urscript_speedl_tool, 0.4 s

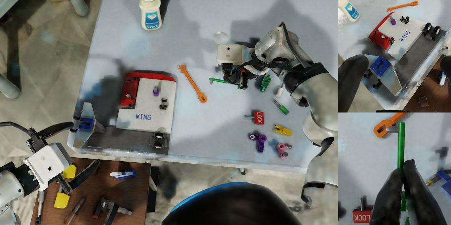R 160 597 310, -35 94 1, 14 4 99, 6. L -171 505 122, 60 51 62, 54 32 -78, 78. Camera 661, 0 94 35, 100 0 0

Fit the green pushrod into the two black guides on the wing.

speedl(in_tool([0.096, -0.016, 0.046, 0.06, 0.49, 0.32]), a=5) # right
rq_move(255) # right
speedl(in_tool([0.000, 0.000, 0.000, 0.00, 0.00, 0.00]), a=5) # left
rq_move(1) # left
